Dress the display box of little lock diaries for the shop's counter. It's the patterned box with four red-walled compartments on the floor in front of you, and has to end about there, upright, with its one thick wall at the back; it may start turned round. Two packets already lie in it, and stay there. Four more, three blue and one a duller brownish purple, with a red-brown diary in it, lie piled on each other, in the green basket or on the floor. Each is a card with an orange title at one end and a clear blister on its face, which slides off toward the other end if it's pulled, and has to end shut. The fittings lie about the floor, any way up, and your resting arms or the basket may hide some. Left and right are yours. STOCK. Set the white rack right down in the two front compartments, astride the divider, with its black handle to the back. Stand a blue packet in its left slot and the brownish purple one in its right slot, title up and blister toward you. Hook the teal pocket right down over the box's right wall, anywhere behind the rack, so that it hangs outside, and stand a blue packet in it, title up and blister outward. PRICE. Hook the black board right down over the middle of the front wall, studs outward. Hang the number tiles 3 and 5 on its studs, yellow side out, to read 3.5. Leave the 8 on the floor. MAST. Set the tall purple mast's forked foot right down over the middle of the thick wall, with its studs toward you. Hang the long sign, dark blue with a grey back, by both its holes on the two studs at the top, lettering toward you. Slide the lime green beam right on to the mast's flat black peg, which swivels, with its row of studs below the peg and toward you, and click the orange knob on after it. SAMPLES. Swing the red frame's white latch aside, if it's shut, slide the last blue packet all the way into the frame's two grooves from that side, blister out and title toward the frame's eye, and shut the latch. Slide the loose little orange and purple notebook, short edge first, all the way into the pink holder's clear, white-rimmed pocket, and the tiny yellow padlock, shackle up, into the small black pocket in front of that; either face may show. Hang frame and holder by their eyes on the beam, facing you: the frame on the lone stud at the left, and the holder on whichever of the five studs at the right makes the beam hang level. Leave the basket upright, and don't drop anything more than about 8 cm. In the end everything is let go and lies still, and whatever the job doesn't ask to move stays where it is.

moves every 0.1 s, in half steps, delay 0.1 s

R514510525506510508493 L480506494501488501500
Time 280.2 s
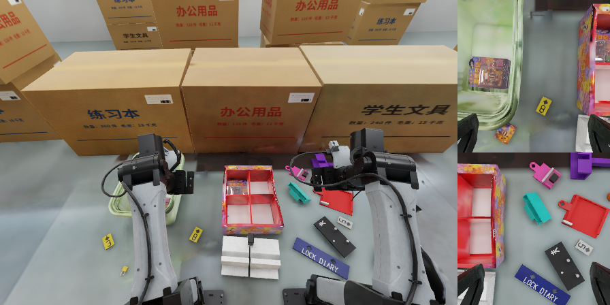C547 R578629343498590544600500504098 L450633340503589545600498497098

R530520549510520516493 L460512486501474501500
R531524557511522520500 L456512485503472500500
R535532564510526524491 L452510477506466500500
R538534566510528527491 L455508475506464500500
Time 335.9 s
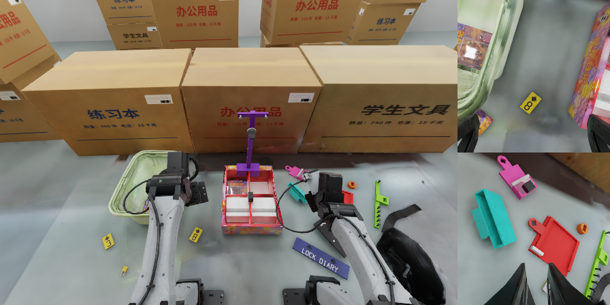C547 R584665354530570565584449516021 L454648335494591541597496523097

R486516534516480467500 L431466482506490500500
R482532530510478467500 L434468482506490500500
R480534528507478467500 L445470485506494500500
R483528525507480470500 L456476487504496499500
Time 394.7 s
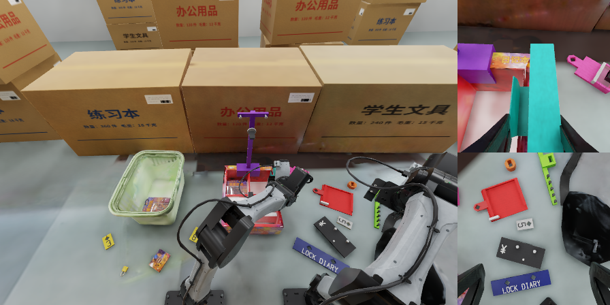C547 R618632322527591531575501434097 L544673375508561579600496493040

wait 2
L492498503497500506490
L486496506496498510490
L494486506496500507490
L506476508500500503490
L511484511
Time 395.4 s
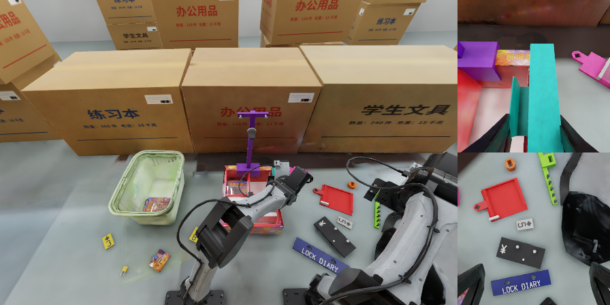C547 R618632322527591531575501434097 L543673374505564576600500493040

L513490513506500497490
L513498513507500496490
L513502513506500497490
L513500513504500496490
L513500513504500496490
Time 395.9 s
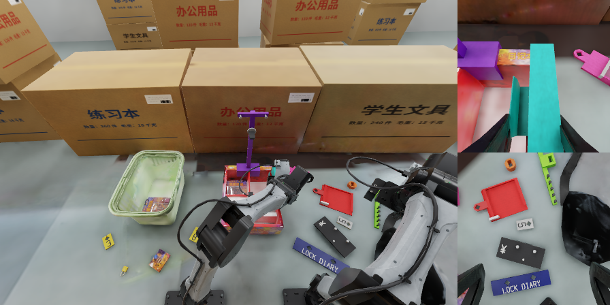C547 R618632322527591531575501434097 L543673374504564576600501493040

L513500513504500496490
L513500513504500496490
L513500513504500496490
L513500510504502496490
L511498506
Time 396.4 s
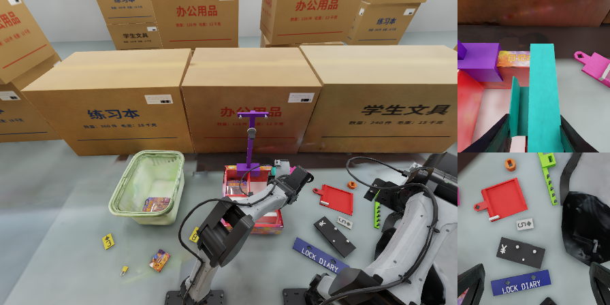C547 R618632322527591531575501434097 L543673375504563577600501494040

L510498504
L508498503
L508498503
L507498501
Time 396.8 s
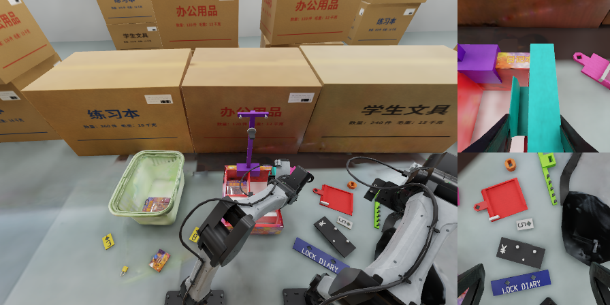C547 R618632322527591531575501434097 L543673375504563578600501494040

L507498501
L504498501
hold
hold
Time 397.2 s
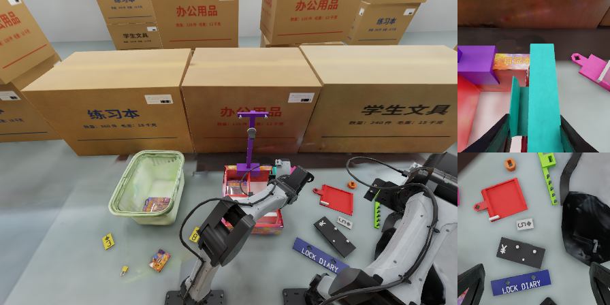C547 R618632322527591531575501434097 L544673376505563578600500493040

hold
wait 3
L493500499
L489502497
L484502496499498499490
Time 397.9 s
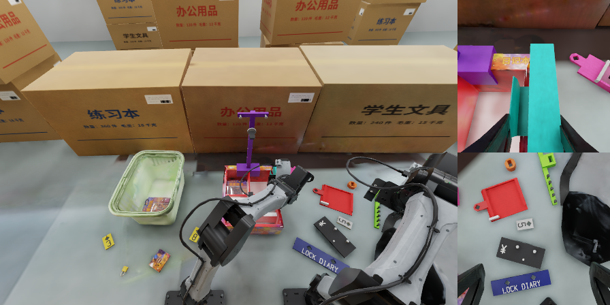C547 R618632322527591531575501434097 L544673376506562578600499493040

L479504493
L477506494
L476508493
L479512493
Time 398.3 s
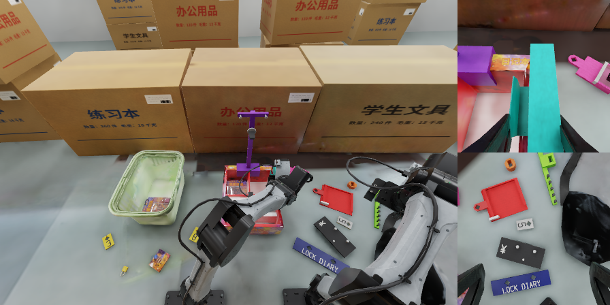C547 R618632322527591531575501434097 L544673376508562578600497492040

L480516494
L480522494496498504490
L500500500500500500490
hold
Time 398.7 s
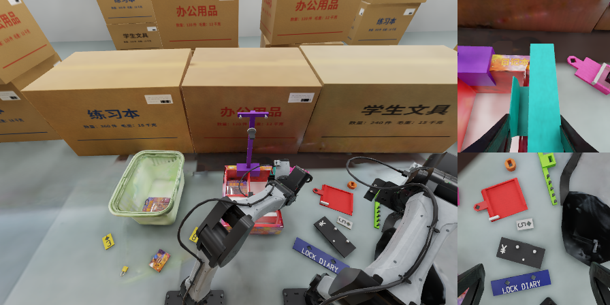C547 R618632322527591531575501434097 L544673376508561579600496492040

hold
hold
L493504493496498507490
L487506487493498513490
L491498489494498511490
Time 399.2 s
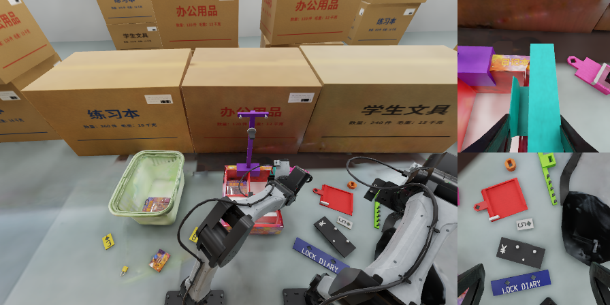C547 R618632322527591531575501434097 L544673376508561579600497492040

L494488492494498508490
L497486494497496506490
L501484499
L500490497
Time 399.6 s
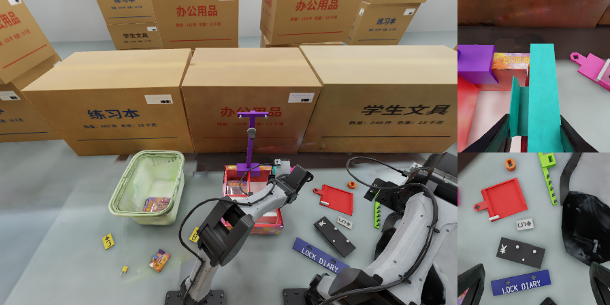C547 R618632322527591531575501434097 L544673376506564577600500493040

L500496497
L499504496
L499504496
L499502496
L497502494
L497502494
L497502494
L497502494
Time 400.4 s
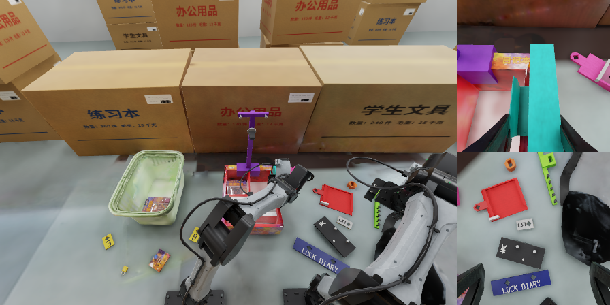C547 R618632322527591531575501434097 L544673376506564577600499493040

L497502494
L496502496
L496502496
L497500497
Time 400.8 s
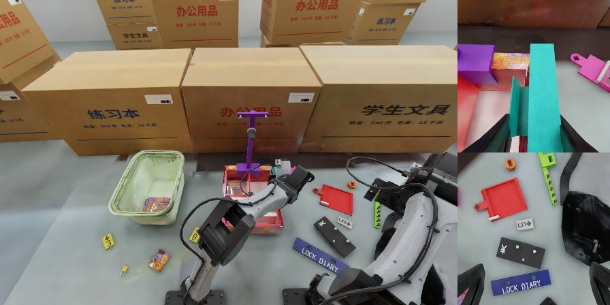C547 R618632322527591531575501434097 L544673376505563578600499494040

L497500497
L497500497
L497502497
L497502497
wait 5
R489498506507486496500 L501482490493506501490
R479496513516470493500 L504462482486510503490
R470492518523458489494 L489442469477508489490
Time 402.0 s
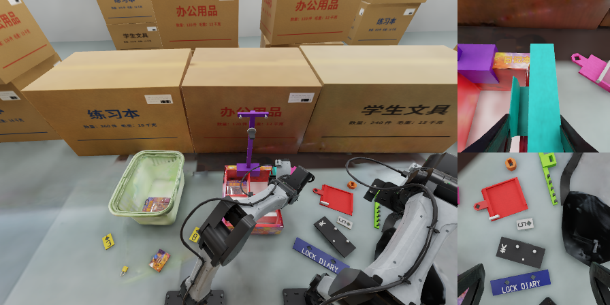C547 R617633322526591533577501437097 L544673375504565576600501494040

R470484527530452484494 L474426460473506473490
R479484530524462487500 L476430468482504470490
R479484535525460489500 L470416470483500460490
R476484538527456487500 L467408473484496453490
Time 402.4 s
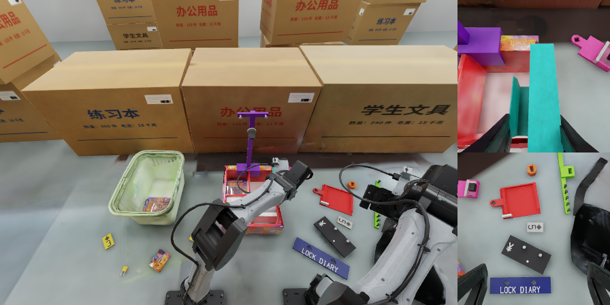C547 R612632323523585547587503452092 L540668368510575566599494491040

R482488530524464490500 L479420482490496459490
R475482531527460487492 L479410482489494455490
R470478535530456484492 L480406477486496449490
R463480540533450484492 L476398476483494443490
